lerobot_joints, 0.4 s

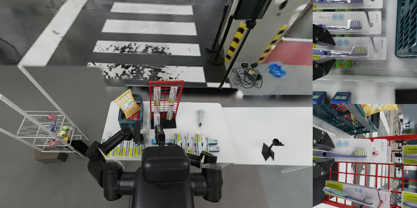R joints -32 -24 80 -92 -47 -8 -61, 499 13 170, 94 12 -31, 12 -99 -2, 21. L joints -40 41 -59 -90 122 45 69, 386 175 64, 9 0 -100, 1 -100 0, 27. Camera -89 33 1429, 54 0 -84, 1 -100 1
{"right_j1.pos": -32.3, "right_j2.pos": -23.7, "right_j3.pos": 80.3, "right_j4.pos": -92.2, "right_j5.pos": -47.2, "right_j6.pos": -7.5, "right_j7.pos": -60.5, "right_grip.pos": 20, "left_j1.pos": -39.7, "left_j2.pos": 41.0, "left_j3.pos": -59.5, "left_j4.pos": -89.7, "left_j5.pos": 121.6, "left_j6.pos": 45.2, "left_j7.pos": 69.4, "left_grip.pos": 25}

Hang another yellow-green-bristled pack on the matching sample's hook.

{"right_j1.pos": -33.8, "right_j2.pos": -16.1, "right_j3.pos": 78.7, "right_j4.pos": -63.3, "right_j5.pos": -41.4, "right_j6.pos": -27.3, "right_j7.pos": -39.3, "right_grip.pos": 13, "left_j1.pos": -40.2, "left_j2.pos": 42.3, "left_j3.pos": -58.7, "left_j4.pos": -92.2, "left_j5.pos": 124.8, "left_j6.pos": 45.0, "left_j7.pos": 72.5, "left_grip.pos": 8}
